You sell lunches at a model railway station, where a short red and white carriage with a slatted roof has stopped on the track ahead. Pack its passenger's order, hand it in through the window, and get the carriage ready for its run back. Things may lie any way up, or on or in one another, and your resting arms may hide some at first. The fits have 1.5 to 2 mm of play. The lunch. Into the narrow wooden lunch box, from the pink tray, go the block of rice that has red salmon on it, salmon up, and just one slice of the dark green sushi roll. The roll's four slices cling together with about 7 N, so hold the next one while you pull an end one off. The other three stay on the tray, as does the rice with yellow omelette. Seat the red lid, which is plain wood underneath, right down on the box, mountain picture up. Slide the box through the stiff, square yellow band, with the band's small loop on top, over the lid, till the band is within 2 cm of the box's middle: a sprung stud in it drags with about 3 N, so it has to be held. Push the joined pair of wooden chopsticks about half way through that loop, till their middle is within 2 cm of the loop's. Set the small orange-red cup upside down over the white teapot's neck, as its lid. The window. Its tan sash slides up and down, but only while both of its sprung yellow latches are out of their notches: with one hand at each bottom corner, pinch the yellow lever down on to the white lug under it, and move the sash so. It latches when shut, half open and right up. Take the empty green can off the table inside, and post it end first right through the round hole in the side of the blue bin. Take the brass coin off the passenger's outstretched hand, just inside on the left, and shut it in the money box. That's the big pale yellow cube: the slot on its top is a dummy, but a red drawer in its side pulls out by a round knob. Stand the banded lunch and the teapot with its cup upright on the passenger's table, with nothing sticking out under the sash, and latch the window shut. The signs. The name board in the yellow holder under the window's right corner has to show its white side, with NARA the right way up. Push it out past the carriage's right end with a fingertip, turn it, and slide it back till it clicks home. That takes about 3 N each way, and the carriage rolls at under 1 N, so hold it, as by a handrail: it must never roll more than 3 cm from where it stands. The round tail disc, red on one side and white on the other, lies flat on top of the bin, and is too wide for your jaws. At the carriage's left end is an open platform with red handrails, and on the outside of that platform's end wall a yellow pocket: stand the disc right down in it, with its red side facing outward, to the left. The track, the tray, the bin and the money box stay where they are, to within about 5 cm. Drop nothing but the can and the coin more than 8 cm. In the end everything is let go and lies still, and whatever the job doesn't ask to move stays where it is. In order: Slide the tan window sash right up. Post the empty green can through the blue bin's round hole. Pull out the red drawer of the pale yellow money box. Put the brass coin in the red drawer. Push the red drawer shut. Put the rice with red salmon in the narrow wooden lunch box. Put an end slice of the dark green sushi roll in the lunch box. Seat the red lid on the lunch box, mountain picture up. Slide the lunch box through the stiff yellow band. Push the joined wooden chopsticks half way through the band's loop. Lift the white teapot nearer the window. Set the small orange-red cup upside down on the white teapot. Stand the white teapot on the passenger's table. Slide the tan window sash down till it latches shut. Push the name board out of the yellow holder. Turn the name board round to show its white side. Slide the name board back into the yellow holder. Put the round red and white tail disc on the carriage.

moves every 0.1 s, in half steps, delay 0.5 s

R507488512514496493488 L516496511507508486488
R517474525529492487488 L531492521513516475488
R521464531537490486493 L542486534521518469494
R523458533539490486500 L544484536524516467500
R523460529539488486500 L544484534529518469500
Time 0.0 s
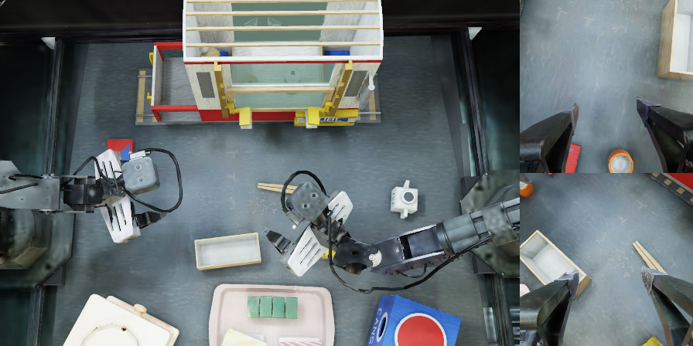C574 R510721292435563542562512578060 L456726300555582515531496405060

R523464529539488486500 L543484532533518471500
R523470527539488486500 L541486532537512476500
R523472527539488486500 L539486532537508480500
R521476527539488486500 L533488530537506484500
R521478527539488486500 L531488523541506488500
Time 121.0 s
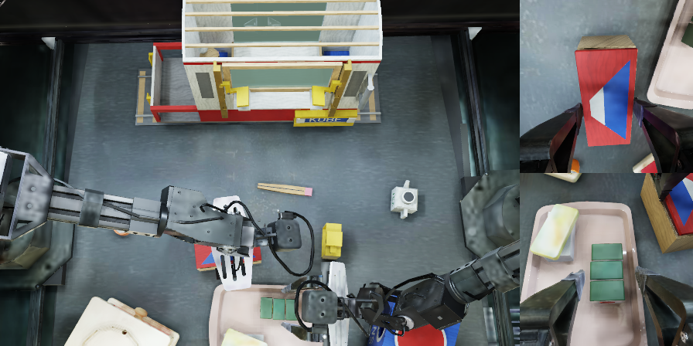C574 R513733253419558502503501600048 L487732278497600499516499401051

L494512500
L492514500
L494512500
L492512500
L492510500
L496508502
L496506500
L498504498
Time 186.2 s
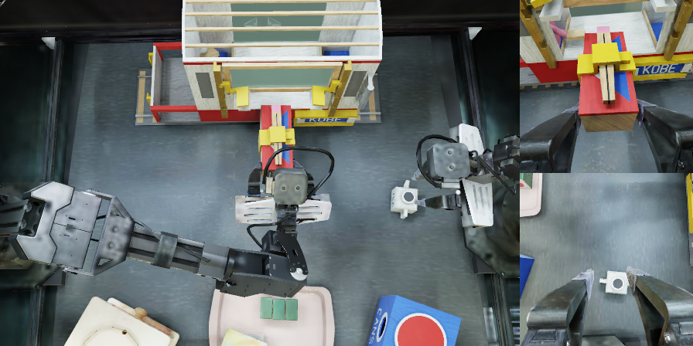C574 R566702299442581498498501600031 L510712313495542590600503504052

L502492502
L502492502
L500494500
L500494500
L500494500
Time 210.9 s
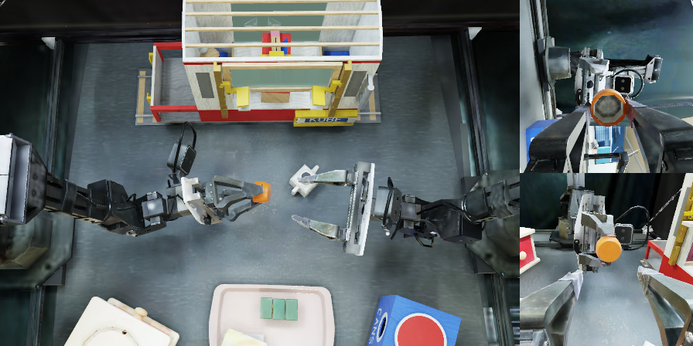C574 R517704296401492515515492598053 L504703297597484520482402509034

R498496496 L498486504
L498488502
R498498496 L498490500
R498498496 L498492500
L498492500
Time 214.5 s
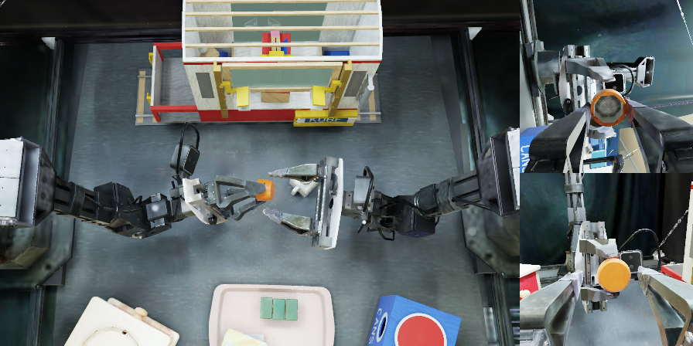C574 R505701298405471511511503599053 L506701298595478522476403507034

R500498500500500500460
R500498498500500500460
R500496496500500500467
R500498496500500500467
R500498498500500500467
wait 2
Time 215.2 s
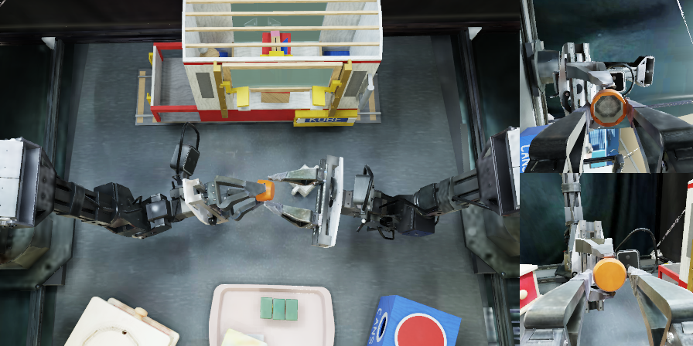C574 R505701299405471512512503599034 L506701298595478522476403507034

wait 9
L500502500500502500517
L502500502500500500517
L500502500500500500514
hold
R500504502
R502506502
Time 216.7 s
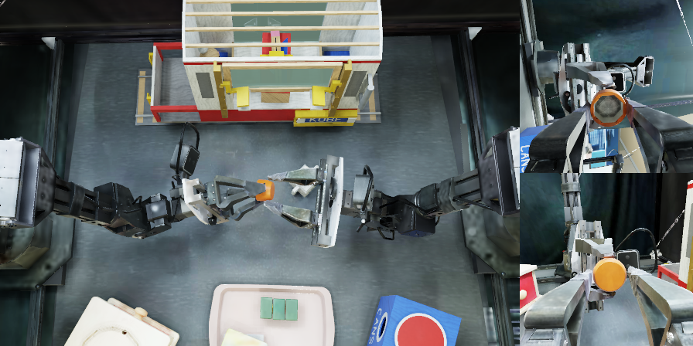C574 R505701299405471513513503599034 L506701298595477522476403507035

R500504502
R500504502 L474508493502500502500
R500504502 L445518487
R500506502 L443518485504500504500
R520514505496498490490 L463520486512498511500
R542522504493496482490 L478524489519496519500
R545528512489496469490 L492526494527494525500
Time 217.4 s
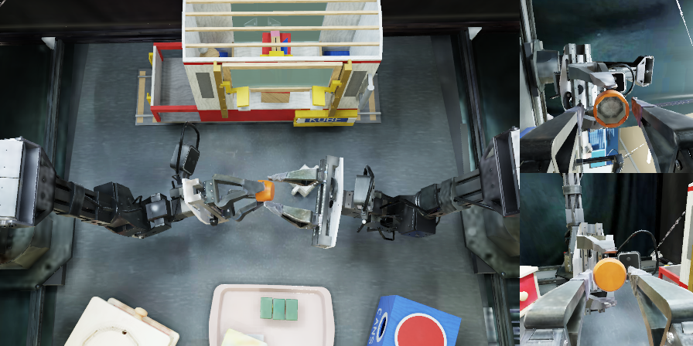C574 R505700299405471513512503599034 L505701298595477522475403506049

R541526520488498461490 L504526496531492529500
R537528524488498457490 L510524496531492529500
R537530524488500457490 L512526499529492531500
R539534524490500457490 L518520499529492529500
R539536524490500455490 L518520499531492527500
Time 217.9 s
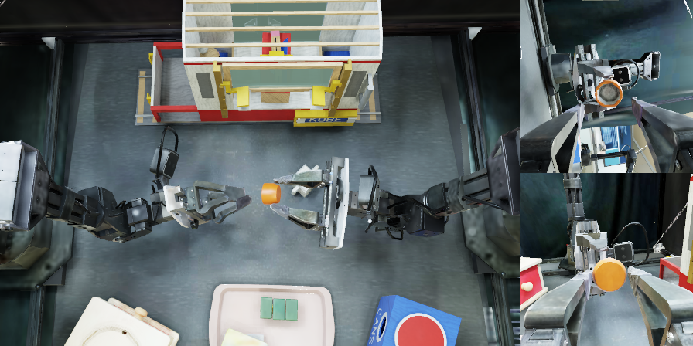C574 R508703298403478511510504599034 L497706297596483523483401497049

R541536524492502456490 L518520497531494527500
R541538526494504456490 L520518497529494527500
R541538524494506456490 L518518499529492527500
R541538526496506454490 L520516497529492527500
R539534524498506454490 L520518497529492527500
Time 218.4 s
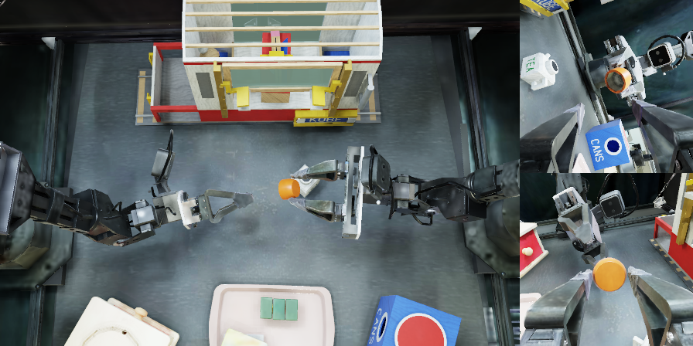C574 R516708302401509509510510599034 L499713298596501528509404473049

R533526528500508458490 L520518499529492527500
R531524527502508458490 L520518499529492527500
R527520527502508458490 L520524499529492529500
R519520523502508462490 L520526495529494529500
R513520525502508466490 L520528497529494529500
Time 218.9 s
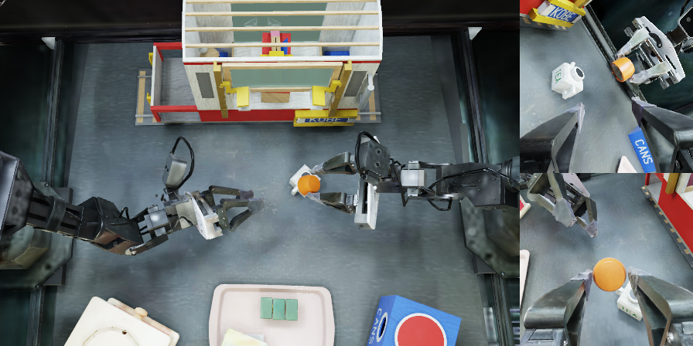C574 R525716305410542510515510598034 L502719299592516536533418452049

R497526520501506478490 L518526497527492527500
R485534517501504486490 L518526497527492527500
R483524513500504494490 L518526497529492527500
R487510511 L520526497529492527500
R490498510 L520522495527492525500
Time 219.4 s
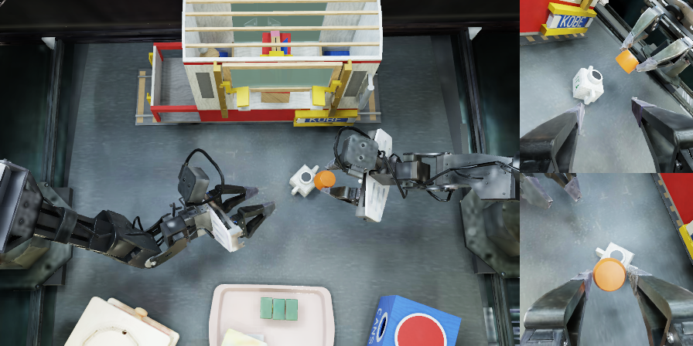C574 R532721309426566513521504598034 L505723300585525546551439439049

R492500508 L518516495523494521500
R492500508 L516512495517494517500
R494500508 L512506495510496508500
R496498506 L510504494510498508500
R496498504 L512506495514498511500
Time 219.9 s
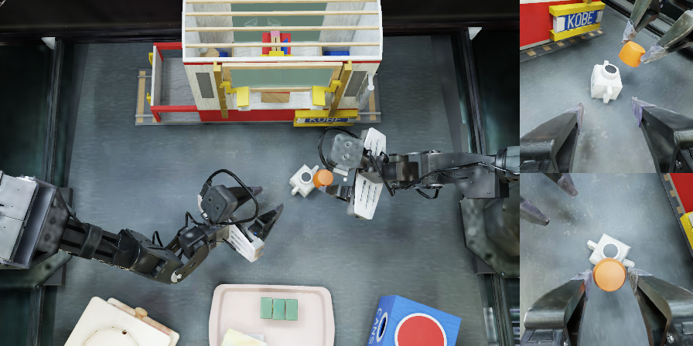C574 R532726311434574515523501597034 L509731302574532559567472431049

L514508493515498513500
L514506491516498511500
L510502490508500506500
L510496490
L508494492
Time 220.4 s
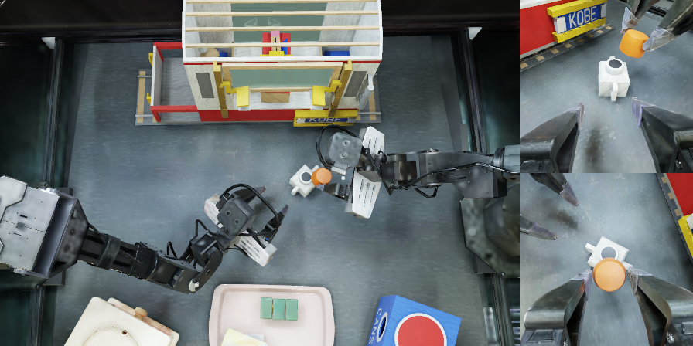C574 R531726311434574515524501597034 L510734302567533567573490432049

L508494492
L508494490
L508494492
L504496492
L504496494
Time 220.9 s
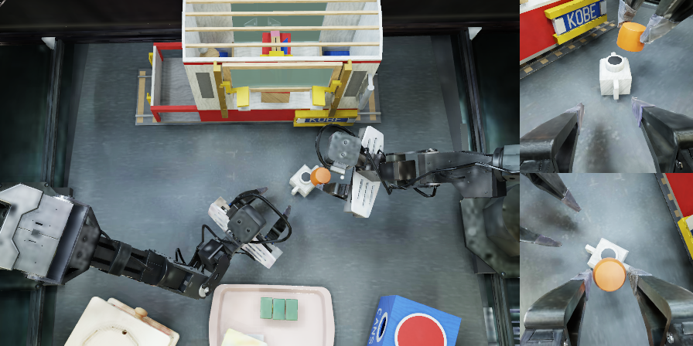C574 R530726312434573515524501597034 L511736303563533570574500433049

L504498494
L504498498
L502496498
hold
hold
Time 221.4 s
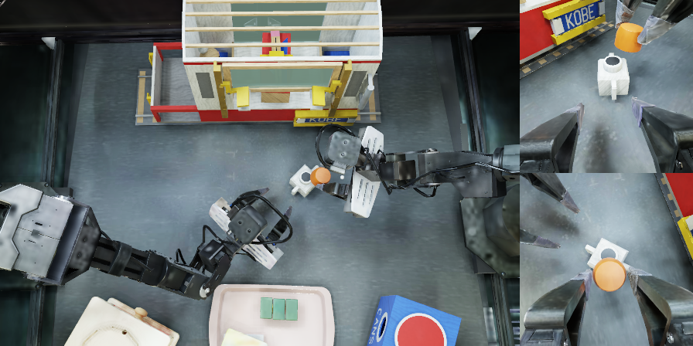C574 R530726312434573515524501597034 L512735302564533570574500433049

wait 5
R494502502498498490490
R488504503495498478490
R480502503491502472490
R478502503489504469490
R478500503491502472490
R478500505491500472490
R478502505493500472490
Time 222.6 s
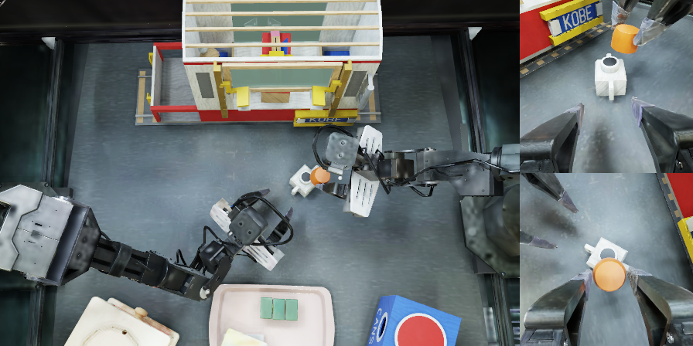C574 R530726312437576515522499598034 L512735301564532570574500432049

R478500505493500474490
R482504503495498476490
R486508503495498480490
R498516502497500486490
R506516498498500494490
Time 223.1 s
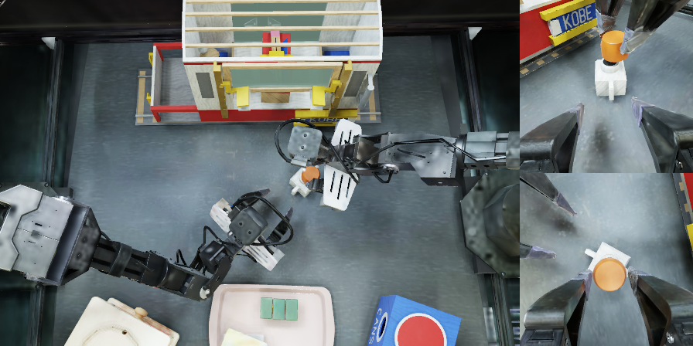C574 R525727313456589510523501597034 L512735301564532570574500432049

R506510498
R506506498
R512500497
R514494497500500502490
R516494495
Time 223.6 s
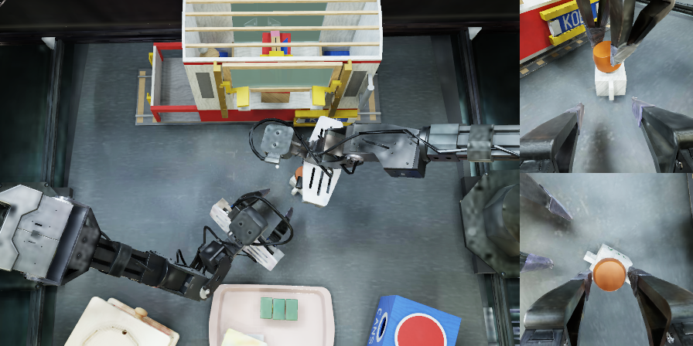C574 R523730313471595506523501597034 L512735301564532570574500432049

R512492497
R510492494502498504490
R508494496502500506490
R506496496504498510490
R504494494503498514490
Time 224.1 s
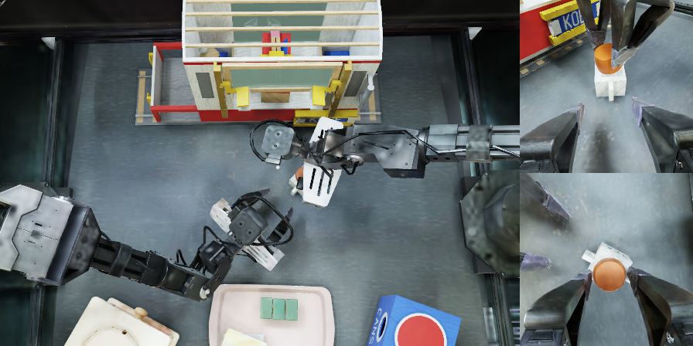C574 R524731313471595506523501597034 L512735301564532570574500432049

R506494492503498516490
R504494492503498516490
R504496492503498514490
R504498490503498514490
R507500488503498514490
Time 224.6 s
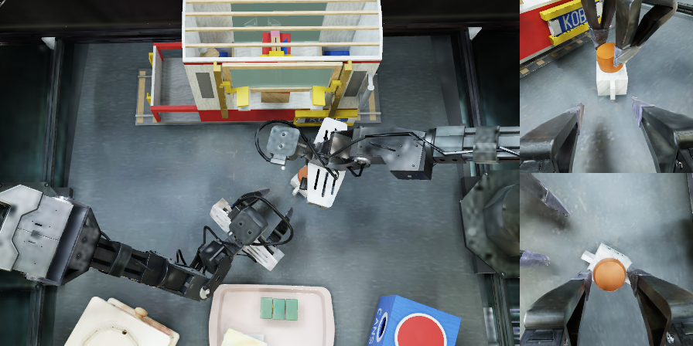C574 R524731313467594508524500597034 L512735301564532570574500432049

R506500490503498514490
R504500490503498514490
R504500490503496514490
R500500494502498508490
R498500500
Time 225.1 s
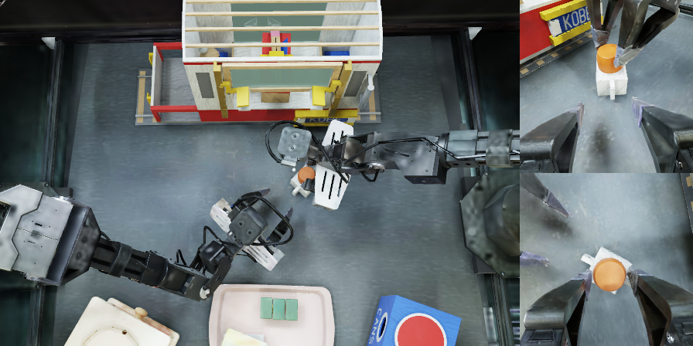C574 R524731313458590510524500597034 L512735301564532570574500432049

hold
hold
hold
hold
hold
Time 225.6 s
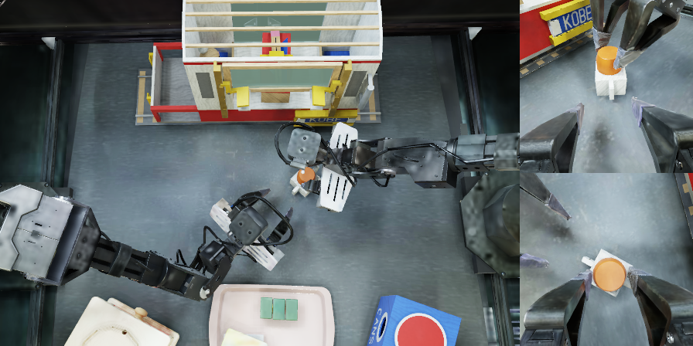C574 R524732313450586512524500597034 L512735301564532570574500432049

hold
hold
hold
hold
hold
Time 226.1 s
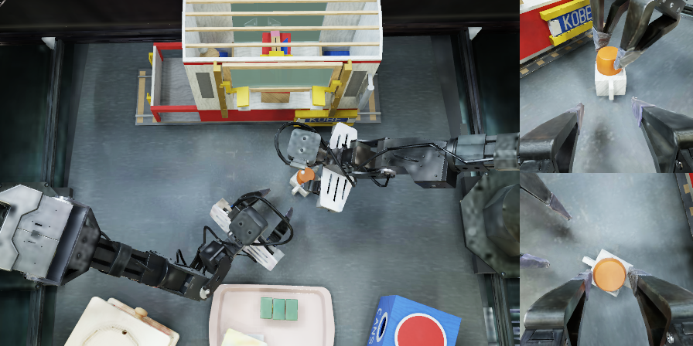C574 R524732313450586512524501597034 L512735301564532570574500432049

hold
R502500500500500500515
R500500500500500500515
R500500500500500500513
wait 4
R518476499 L504504504
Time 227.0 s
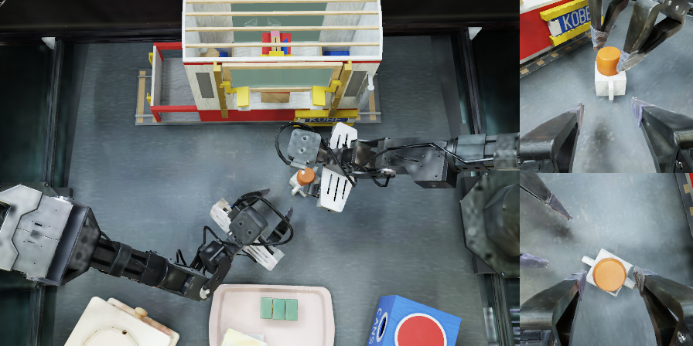C574 R524732313450586512524501597046 L512735301564532570574499432049

R538452498 L510506508
R544438500500502500500 L514508511500500498500
R552442500 L519518519
R560448501 L523526527
R560454499 L525528529
R554464500 L521526525
R546474500 L519522521
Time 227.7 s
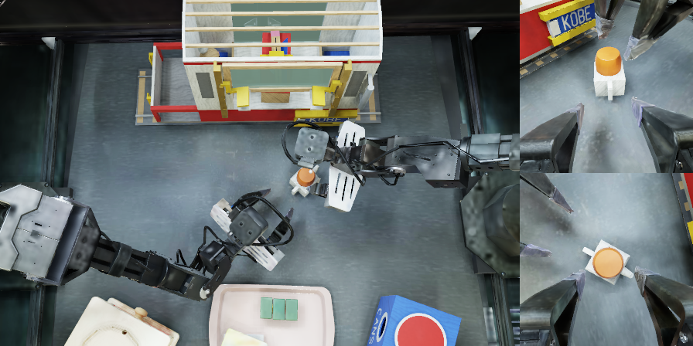C574 R528727313450586511523500597047 L513735301565532569573499432049

R538480500 L517522519
R530486501 L515518517
R526490501 L511516515
R520492501 L509516514
R516494499 L509514512
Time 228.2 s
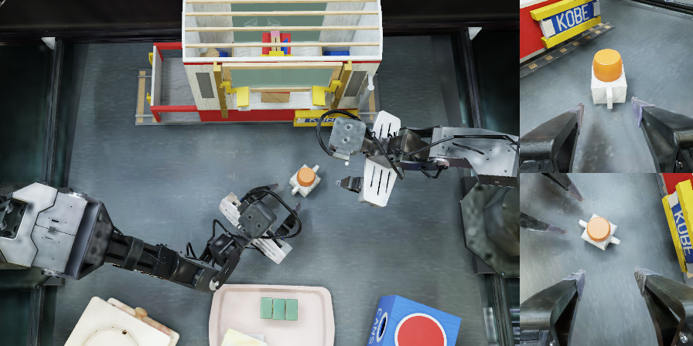C574 R540717313450586512524500597047 L516738305565532569573499432049

R516494501 L509514512
R514496501 L507514512
R508500500 L506512510
L504510506
R498504498 L504510504498500500500
